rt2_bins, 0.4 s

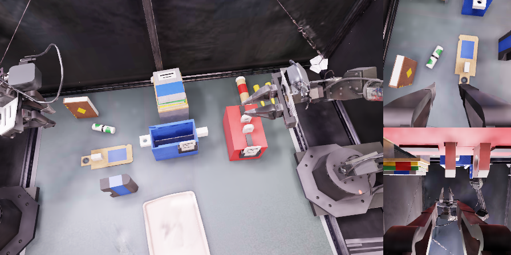R 187 -228 171, 4 97 -24, -100 4 -1, 23. L 212 270 199, 7 -42 -91, -99 -16 0, 27. Camera -122 -38 732, 43 -6 -90, -14 -99 0

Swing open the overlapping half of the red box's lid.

0 127 124 117 133 127 128 152 128 129 128 128 128 128 126
